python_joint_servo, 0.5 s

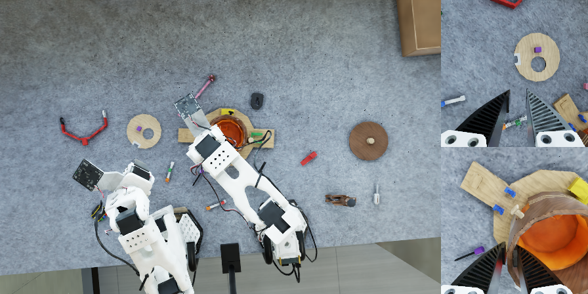R joints -37 9 -2 83 -97, 171 7 61, 1 -1 -100, 48 -88 2, 4. L joints -20 -63 50 73 -57, 148 155 101, 48 14 -86, 69 -67 27, 11. Camera 156 -9 696, 1 1 -100, -10 -100 -1
right.servo_j([-0.652, 0.157, -0.040, 1.448, -1.687])
right.gripper.move(0.004)
left.servo_j([-0.342, -1.101, 0.868, 1.279, -0.990])
left.gripper.move(0.011)

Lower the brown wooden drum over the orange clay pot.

right.servo_j([-0.655, 0.104, 0.029, 1.428, -1.519])
right.gripper.move(0.000)
